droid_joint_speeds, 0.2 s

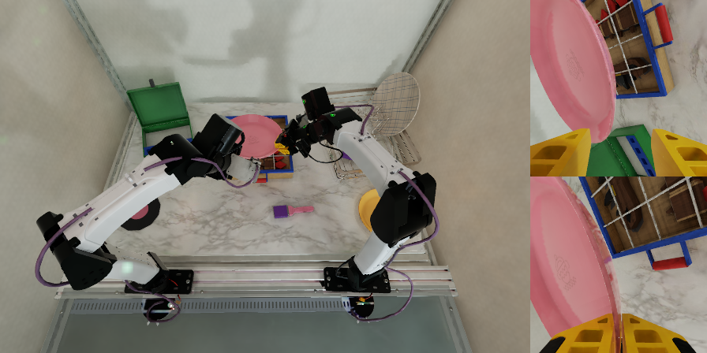R joints 25 99 91 -50 -31 57, 363 -63 224, 22 64 -74, -36 -65 -67, 3. L joints -45 83 86 -57 -13 72, 283 72 269, 57 -25 -79, -72 31 -62, 38. Camera -116 -2 854, 51 -2 -86, -1 -100 2

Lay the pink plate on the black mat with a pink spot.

[0.00, -0.01, -0.01, 0.00, 0.00, -0.01, 1.00, 0.00, 0.00, 0.01, 0.00, 0.00, 0.00, 0.58]
